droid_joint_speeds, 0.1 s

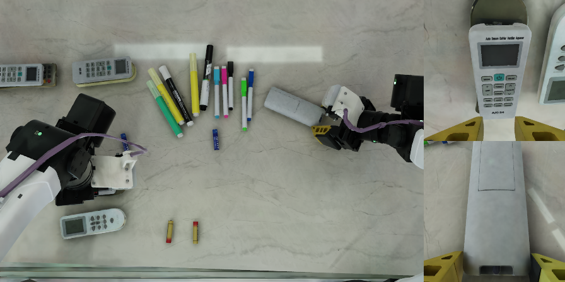R joints -4 108 50 -11 -46 -59, 362 -216 22, 31 69 -66, 90 -43 -2, 44. L joints -22 88 62 -69 -11 62, 229 248 94, -4 21 -98, -99 -11 2, 21. Camera 151 -1 847, 20 1 -98, 0 -100 -1

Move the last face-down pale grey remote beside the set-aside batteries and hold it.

[0.47, -0.88, -0.70, 0.61, 0.44, 0.82, 0.64, 0.00, 0.00, 0.00, 0.00, 0.00, 0.00, 0.78]
